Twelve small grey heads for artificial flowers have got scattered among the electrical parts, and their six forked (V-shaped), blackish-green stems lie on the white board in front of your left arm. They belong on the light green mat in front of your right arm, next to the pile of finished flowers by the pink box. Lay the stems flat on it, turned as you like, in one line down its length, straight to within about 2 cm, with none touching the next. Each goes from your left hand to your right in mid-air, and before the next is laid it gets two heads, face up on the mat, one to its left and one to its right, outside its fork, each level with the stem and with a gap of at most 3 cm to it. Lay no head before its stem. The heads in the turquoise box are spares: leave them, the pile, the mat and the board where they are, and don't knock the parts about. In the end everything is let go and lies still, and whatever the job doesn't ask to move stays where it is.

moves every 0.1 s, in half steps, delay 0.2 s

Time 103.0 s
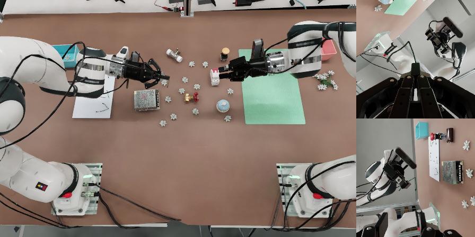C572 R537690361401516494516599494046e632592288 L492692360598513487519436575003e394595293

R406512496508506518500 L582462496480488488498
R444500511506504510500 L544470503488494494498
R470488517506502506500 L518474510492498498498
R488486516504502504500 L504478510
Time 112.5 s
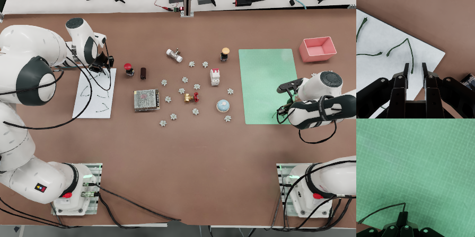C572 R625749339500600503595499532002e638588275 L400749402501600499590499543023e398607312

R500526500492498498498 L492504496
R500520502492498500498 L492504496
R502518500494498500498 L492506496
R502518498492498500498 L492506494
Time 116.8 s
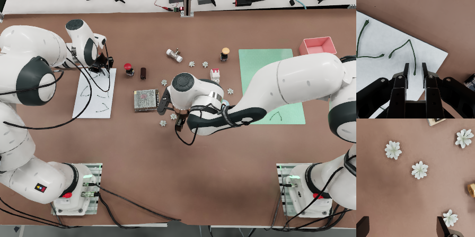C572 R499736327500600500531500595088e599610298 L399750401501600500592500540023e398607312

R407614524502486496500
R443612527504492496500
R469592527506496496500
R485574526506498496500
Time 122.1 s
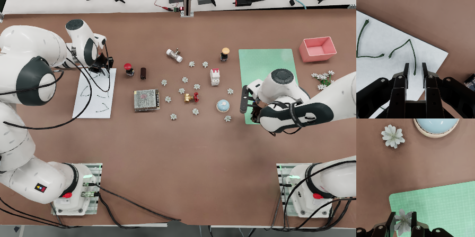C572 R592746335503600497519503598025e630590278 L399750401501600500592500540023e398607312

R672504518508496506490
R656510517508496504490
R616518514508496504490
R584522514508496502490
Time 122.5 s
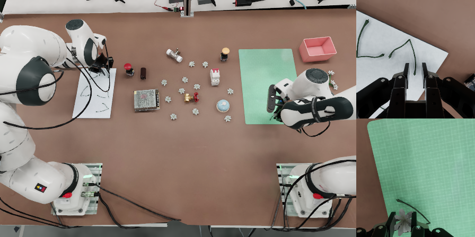C572 R620748336502600497520503598025e636588274 L399750401501600500592500540023e398607312

R546528513506494502490
R524532513504494500490
R510532512504494500490
R508530514504494502490
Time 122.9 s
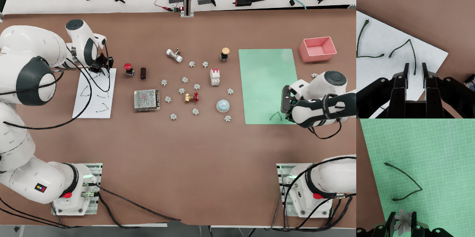C572 R632750336502600499521501598025e639588276 L399750401501600500592500540023e398607312

R506522514
R506516516
R506510518
R508506518
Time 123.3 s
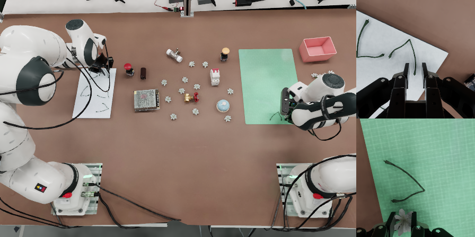C572 R632753336502600499519501598025e639589280 L399750401501600500592500540023e398607312

R508504520
R508504520
R508506516
R506506512
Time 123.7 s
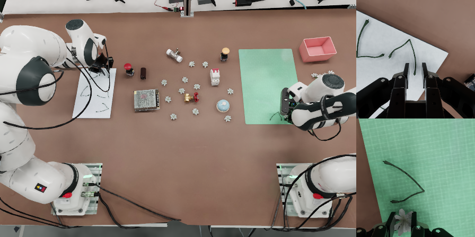C572 R632753336501600500519500598025e639590281 L399750401501600500592500540023e398607312

R502506508
R500504504
hold
hold
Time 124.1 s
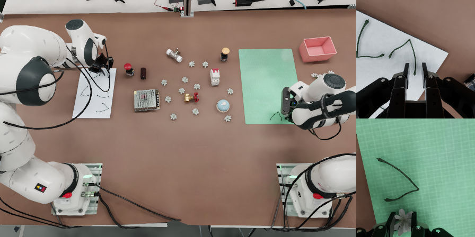C572 R633754338501600501518499598025e639590283 L399750401501600500592500540023e398607312

hold
R498496498
R498496498
R498496498
R498496498
R498496498
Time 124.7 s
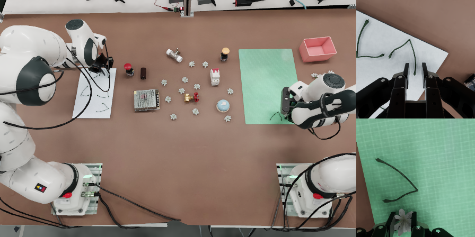C572 R633755338501600500518500598025e639590284 L399750401501600500592500540023e398607312

R498496498
R498494498500500500540
R498494498500500500540
R484474498500500498540
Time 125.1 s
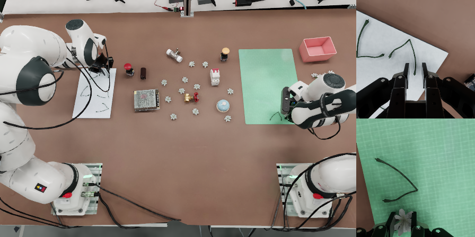C572 R633755338501600500518500598025e639590284 L399750401501600500592500540023e398607312

R470456499500500498540
R424440498500500498540
R382430500500502500531
R342434497502504498519
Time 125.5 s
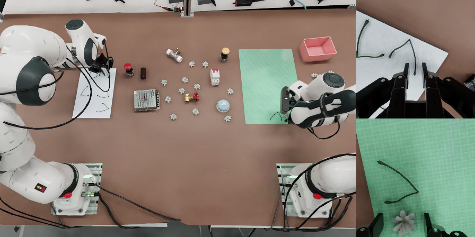C572 R632753338501600500517500599063e639590281 L399750401501600500592500540023e398607312

R322444496502504498506
R318458494
R320470496498506498500
R320478500496506500500
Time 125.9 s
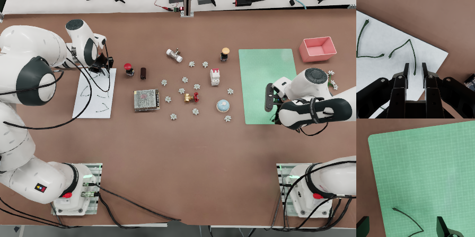C572 R609745338501600501515498599088e635588272 L399750401501600500592500540023e398607312

R318484502496506500500
R314492504494506498500
R314500504494506498500
R312504508494506498500
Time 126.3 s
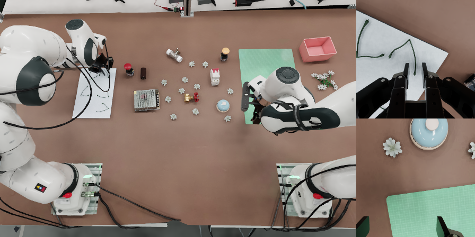C572 R582738337500600503516497599088e630589271 L399750401501600500592500540023e398607312

R310506510494506498500
R310506510494506496500
R308506512494506496500
R308506512494506496500
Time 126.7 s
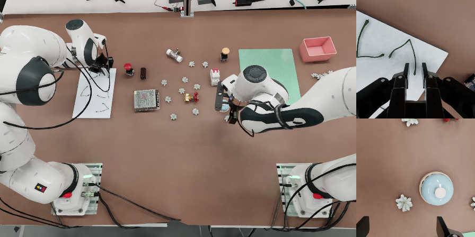C572 R555735337499600503516497599088e624591280 L399750401501600500592500540023e398607312

R308508514496506496500
R308516516496506496500
R308524518498506496500
R315554522498506496500
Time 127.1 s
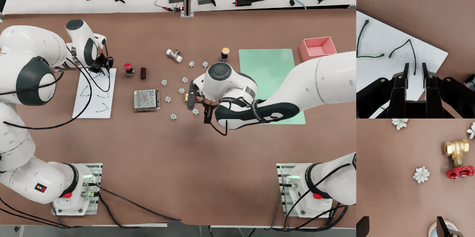C572 R527732336499600501515499599088e614598291 L399750401501600500592500540023e398607312

R323582526500508494500
R365612529500508494500
R399632530500508494500
R443626531502508494500
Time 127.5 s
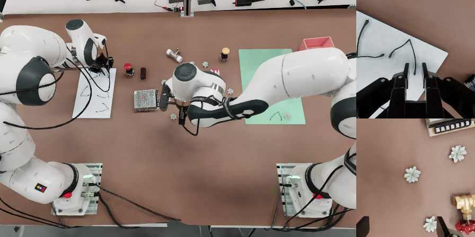C572 R500734334498600500515500599088e601609300 L399750401501600500592500540023e398607312

R471608531502508494500
R485578532504508494500
R491554528506508496500
R493536524508508498500
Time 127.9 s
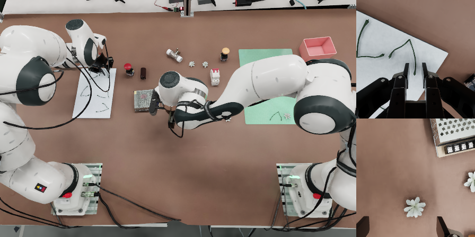C572 R491749335500600497515503599088e590622305 L399750401501600500592500540023e398607312

R496526520508508498500
R498524518508506498500
R500524518506506498500
R500524520506506496500
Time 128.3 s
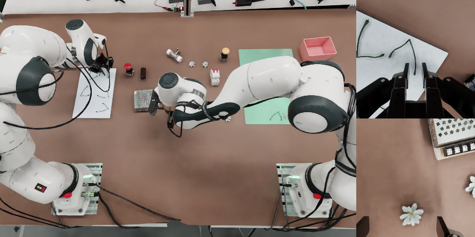C572 R490752336500600497515503599088e589625307 L399750401501600500592500540023e398607312

R500524520506506496500
R500522516504506498500
R498520510
R498512504
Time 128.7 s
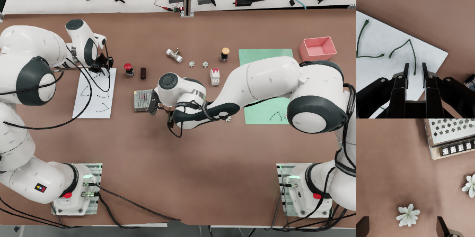C572 R491753337501600499517500599088e588626307 L399750401501600500592500540023e398607312

R496504502
R498498500
R498494500
R502494500
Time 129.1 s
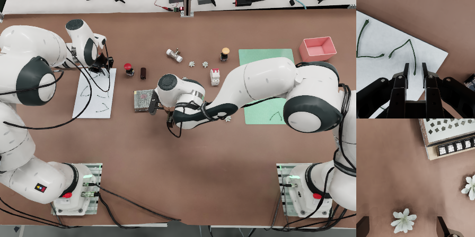C572 R490756338501600500518500598088e588628308 L399750401501600500592500540023e398607312

R502496498
R504496498
R504496498
R504496498
R504496498
R504496498
R506498498500500500460
R506498498500500500460
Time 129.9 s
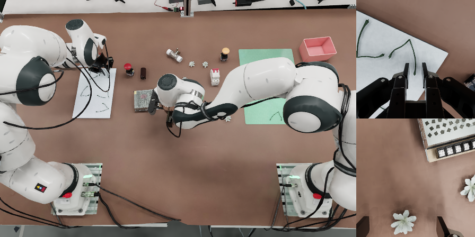C572 R490756338501600500518500598088e587628308 L399750401501600500592500540023e398607312

R506498498500500500460
R506498498500500500460
R506498498500500500460
R506498498500500500460
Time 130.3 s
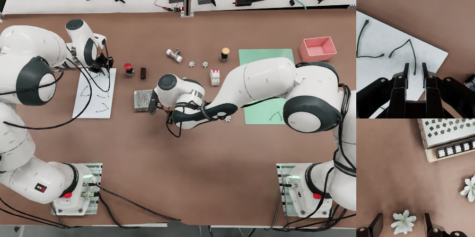C572 R490756338501600500518500598052e587628308 L399750401501600500592500540023e398607312

R506498498500500500463
R504498498500500500478
R510476500500500500477
R514454502500500500477
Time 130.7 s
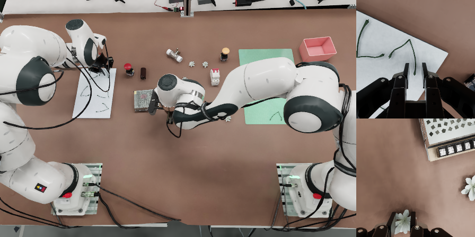C572 R490755338501600500518500598022e588627307 L399750401501600500592500540023e398607312

R552428501
R588408498
R636416491
R670430488
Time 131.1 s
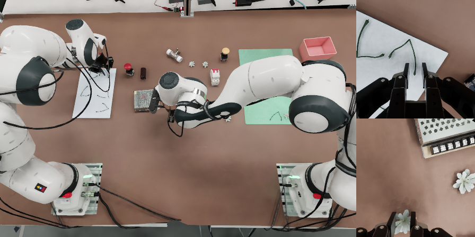C572 R493750339501600502518498598022e591623306 L399750401501600500592500540023e398607312

R690456484
R698474482
R694486480
R688488482
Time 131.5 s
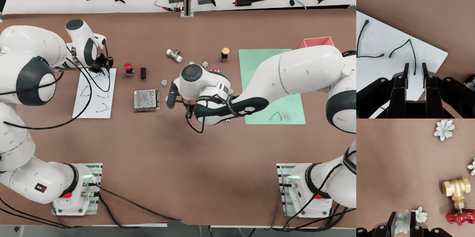C572 R516741340502600502520498598022e605608301 L399750401501600500592500540023e398607312

R680486484
R676484488
R674482490
R672480494
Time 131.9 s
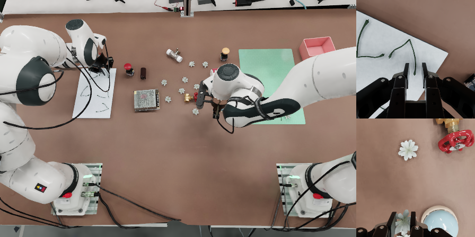C572 R546742339502600500520500598022e618597292 L399750401501600500592500540023e398607312

R670480496502496504490
R670480500504496504490
R668490504504494502490 L500510500
R664500507506494502490 L500518500
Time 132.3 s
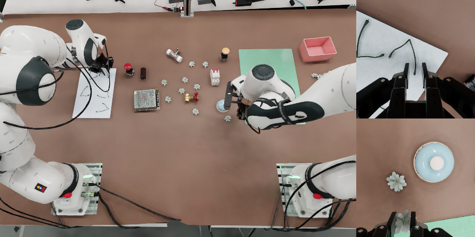C572 R574742337502600498520501598022e627591281 L399750401501600500592500540023e398607312

R638520509504494504490 L500522500
R612536510504494504490 L500524500
R566544511502494504490 L500524502
R532548515500494504490 L500524504
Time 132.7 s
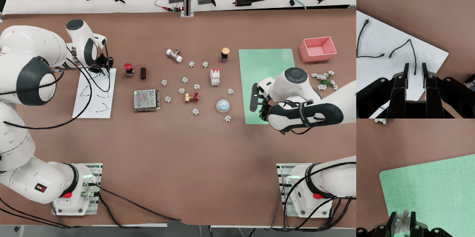C572 R600745337503600500521500598022e632589273 L399750401500600500592500540023e398608312

R504544518500492504490 L502522504
R490542522498492504490 L502522506
R483536524498494504490 L504522508
R483530524 L504522508
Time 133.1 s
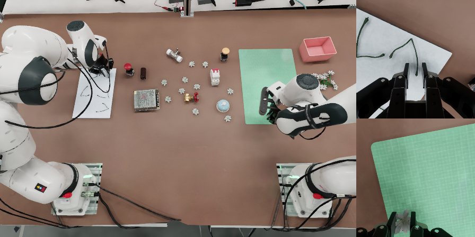C572 R609750335502600501520498598022e634589277 L398752400500600499592501540023e398608313

R483520528 L504520510
R483512530 L504518510
R483508532 L502516510
R481506532 L504514510
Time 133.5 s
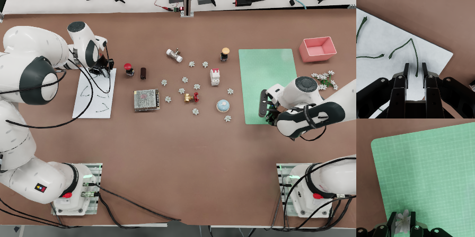C572 R609753334501600500519499598022e633590282 L398753400500600498592501540023e398609313

R481506532 L504514510
R483506532 L502514508
R485506528 L502510506
R490508520 L500506504
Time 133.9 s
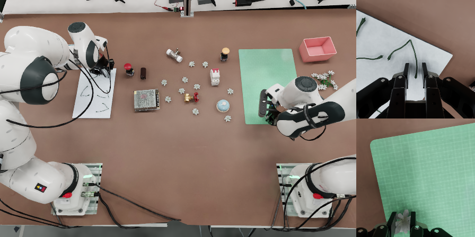C572 R609753335501600501518499598022e633590283 L399753401500600499592500540023e398609313

R494508510 L500506502
R498504502 L500506500
L500506500
R502496496 L500506500
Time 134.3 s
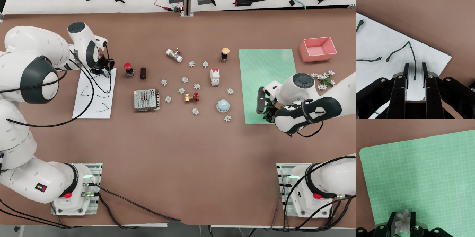C572 R607754339500600500518500598022e633591286 L399754401501600500591499541023e398609314

R502494496 L500506500
R502494496 L500506500
R502494496 L500506500
R502494496 L500506500
R502494496 L500506500
R502494496 L500506500
R502494496 L500506500
R502494496500500498524 L500504500500498500478
R502492496500500498524 L500504500500498500478
R500468498500502500524 L500504500500500500479
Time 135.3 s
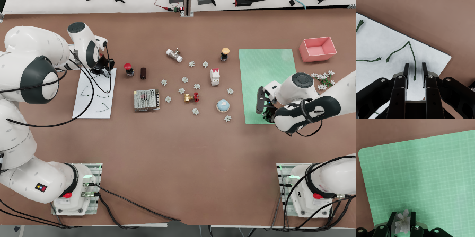C572 R607755339500600500518500598022e633592287 L399754401501600500591499540022e398609314

R498446500500502500517 L502504498500500500493
R480404504494508506500 L502504498
R464368509488512512500 L502504498
R430352521476524523500 L510480494496498498500
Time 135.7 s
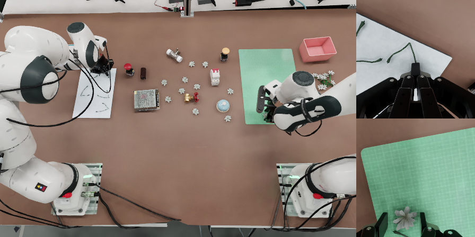C572 R607752338501600498521502598046e633590282 L398754402501600500591499541003e398609314

R399350532467534533500 L518456492494498496498
R381378540459542541500 L552418479484492486498
R375410547453546545500 L585382468475486475498
R373440551449550547500 L621356453465480463498
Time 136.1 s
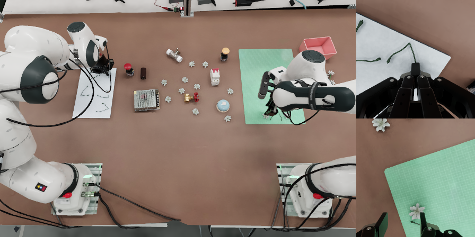C572 R599731339492599486535516592046e635588266 L400753401502600499591499541003e398609314

R371460555445552547500 L641346443459476457498
R367470559445554549500 L649352435455474453498
R365474565445554551500 L649364433453474451498
R367472569449552553500 L647376433455472451498
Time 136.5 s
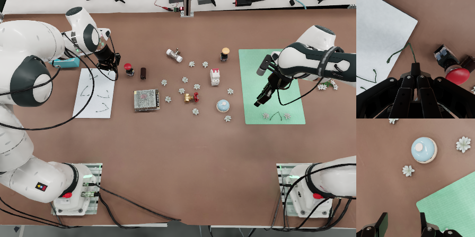C572 R582716342465589470549545575046e636588269 L418739397521596483587490549003e396606311

R370468571453552555500 L647382435457472449498
R374466571457552557500 L647382435463472447498
R378462571461554557500 L647380433467472443498
R380462574465554559500 L648378429475470439498
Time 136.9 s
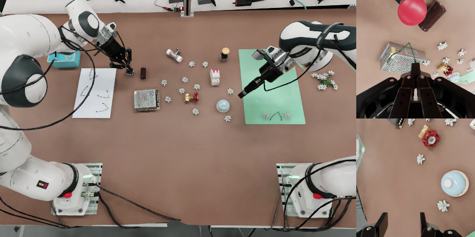C572 R563708347435566463549574547046e635590281 L443724389550580468575478563003e394605310

R384462574469554561500 L646376423481468438498
R376466571473552563500 L640376415491468434498
R373472569475552563500 L636374409497468434498
R367486561477548556500 L632378407501466434498
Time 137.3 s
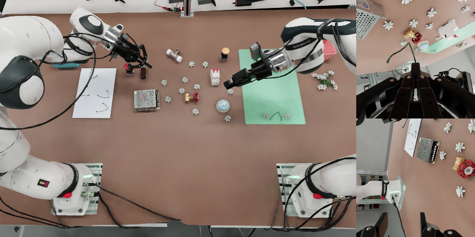C572 R545698354410536475532593519046e633592288 L469710384579554471552464577003e394604308

R363498553481542546500 L632382409501464436498
R385514544487530530500 L628396415501468444498
R405522538494520518500 L628408421503474450498
R443526541498514508500 L603430434503484468498
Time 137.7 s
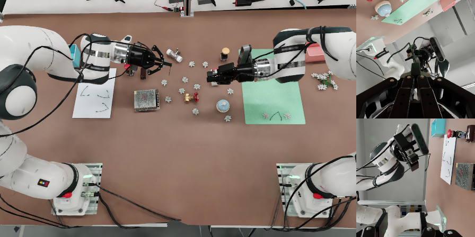C572 R526690359400506493506600502046e630595295 L493695376598519489519451585003e395600302

R471530545500512502500 L581446448502494480498
R489536546502512500500 L543462465502500490498
R495538544502512498500 L514472478
R495540540500512498500 L500478486
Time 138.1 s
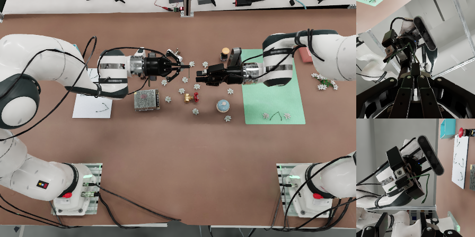C572 R517688359400500495500600500046e627597298 L511687369600501500500448586003e399600300

R495540540500512498500 L498480486
R495538532500510498500 L498480486
R496532522 L498480486
R496522512 L498480486
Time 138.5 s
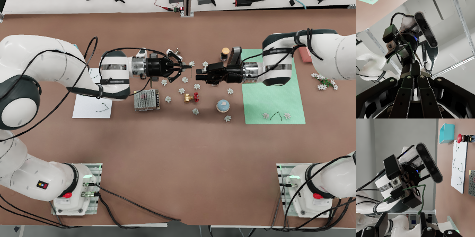C572 R517690362400500498500600500046e626598299 L512687368600500500500448585003e399600300

R498510504 L498480486
L498482486
R500494496 L498488488
R502492494 L496496488
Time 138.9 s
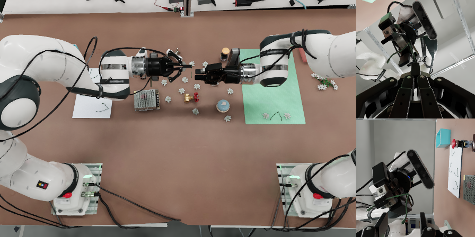C572 R516694364400501501501600500046e625600303 L512685368600499500499447585003e399599299

R502492494 L496502490
R502494494 L496504492
R502494494 L496504496
R502494494
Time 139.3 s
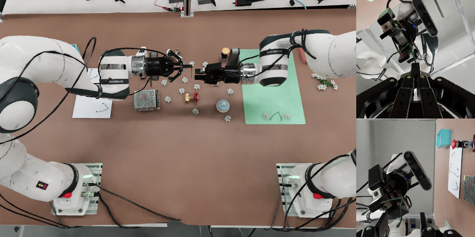C572 R516694365400501501501600500046e625600303 L512684367600499499500447585003e399598298

R502494494
R502494494
R502496494
R504500494
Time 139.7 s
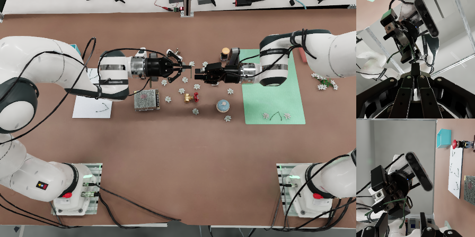C572 R516693365400501500501600500046e625600303 L512684367600499499500447585003e399598298

R504502494
R504502496
hold
hold
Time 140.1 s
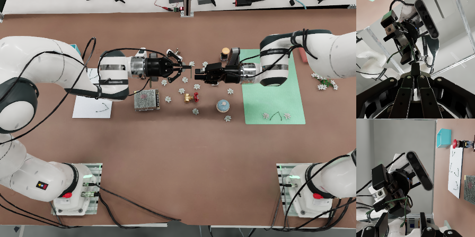C572 R516693364400501500501600501046e625600302 L512684366600499499500448585003e399598298

hold
hold
R492498502498500502474
R486498502496500502474
R480498502494500502474
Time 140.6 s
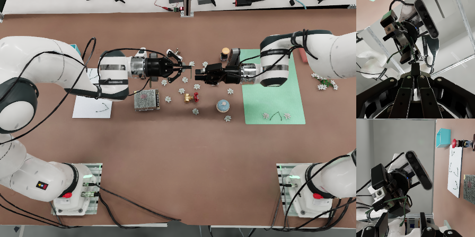C572 R516693364400501501501600500046e625599302 L512684366600499499501447585003e399598298

R480500500496498500489
R478502502496498500500
R476502505
R472502509494500500500
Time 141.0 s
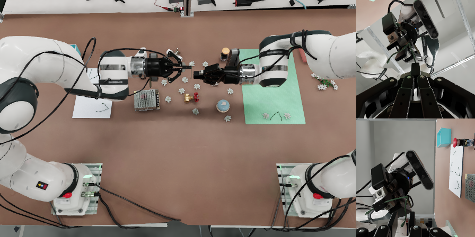C572 R515693363400501501501600499020e625599302 L512684366600499499501447585003e399598298

R472502511
R476502511
R482504512
R486504512
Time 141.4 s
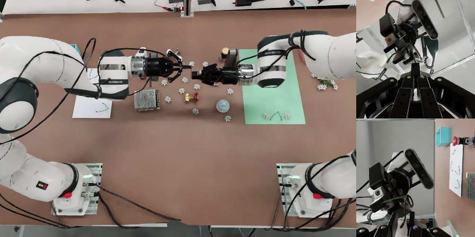C572 R513693363400501501501600497020e624599301 L512684366600499499501447585003e399598298

R488506512
R488506510
R490508508
R492510506
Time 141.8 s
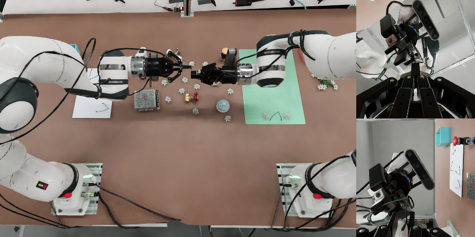C572 R512692363400501501501600497020e624600301 L512684366600499499501447585003e399598298

R494510504
R498508502
hold
hold
